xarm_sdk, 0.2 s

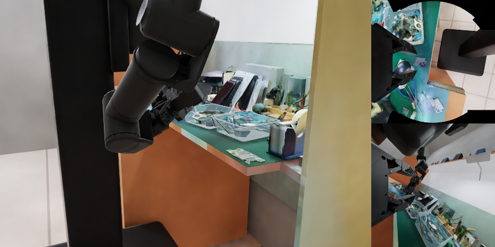R 83 -84 158, 64 74 21, 52 -21 -83, 65. L 172 218 64, 3 0 -100, -19 98 -1, 57. Camera -297 -996 322, 37 89 -26, 92 -39 0
right.set_servo_cartesian([82.7, -83.7, 158.5, -75.6, -31.1, -48.7])
right.set_gripper_position(512)
left.set_servo_cartesian([172.2, 217.8, 63.9, -179.5, 1.9, -169.0])
left.set_gripper_position(445)

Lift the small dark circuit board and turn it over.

right.set_gripper_position(519)
left.set_servo_cartesian([172.9, 217.7, 60.2, -179.7, 1.6, -170.4])
